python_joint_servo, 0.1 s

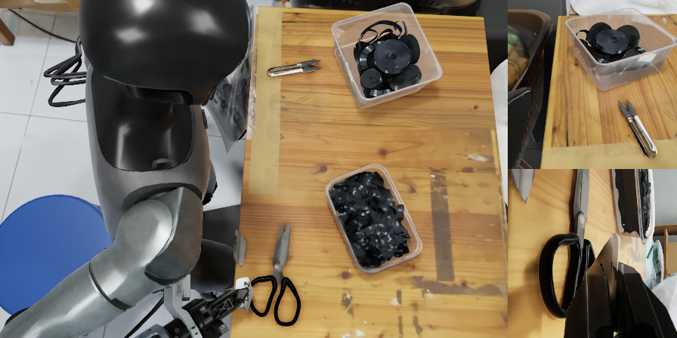R joints 56 -32 -9 -11 -69 -39 -37, 59 -204 57, 86 36 -36, 43 -12 90, 4. L joints 11 17 78 -42 -23 49 -82, 158 281 182, 91 -33 -24, -34 -94 1, 82. Camera 71 -239 853, 6 28 -96, 98 -20 0
right.servo_j([0.973, -0.552, -0.151, -0.184, -1.208, -0.673, -0.647])
right.gripper.move(0.004)
left.servo_j([0.184, 0.289, 1.368, -0.739, -0.400, 0.859, -1.428])
left.gripper.move(0.082)

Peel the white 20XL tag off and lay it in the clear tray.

right.servo_j([0.977, -0.544, -0.163, -0.272, -1.186, -0.637, -0.550])
right.gripper.move(0.000)
